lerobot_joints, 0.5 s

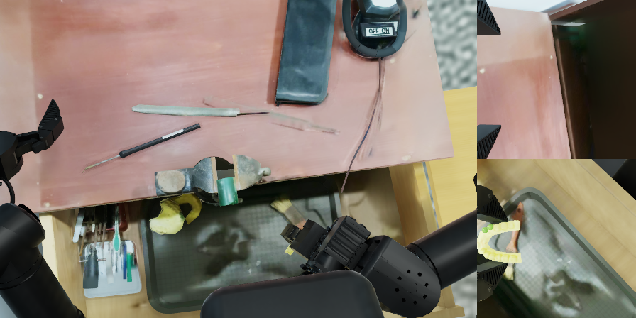R joints -44 -49 110 -150 66 62 94, 148 -103 -11, 1 0 -100, 69 72 1, 54. L joints 1 10 23 -133 -28 66 -62, 476 354 112, 78 -19 -59, -25 -97 -2, 108. Camera 162 26 1009, 17 -2 -99, -15 -99 0
{"right_j1.pos": -44.2, "right_j2.pos": -49.1, "right_j3.pos": 109.7, "right_j4.pos": -150.2, "right_j5.pos": 65.8, "right_j6.pos": 61.9, "right_j7.pos": 93.9, "right_grip.pos": 50, "left_j1.pos": 1.1, "left_j2.pos": 10.4, "left_j3.pos": 22.9, "left_j4.pos": -133.1, "left_j5.pos": -27.6, "left_j6.pos": 66.5, "left_j7.pos": -61.9, "left_grip.pos": 100}

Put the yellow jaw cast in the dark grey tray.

{"right_j1.pos": -30.5, "right_j2.pos": -33.4, "right_j3.pos": 106.1, "right_j4.pos": -124.6, "right_j5.pos": 57.8, "right_j6.pos": 64.5, "right_j7.pos": 77.6, "right_grip.pos": 35, "left_j1.pos": 1.1, "left_j2.pos": 10.4, "left_j3.pos": 22.9, "left_j4.pos": -133.1, "left_j5.pos": -27.6, "left_j6.pos": 66.5, "left_j7.pos": -61.9, "left_grip.pos": 100}
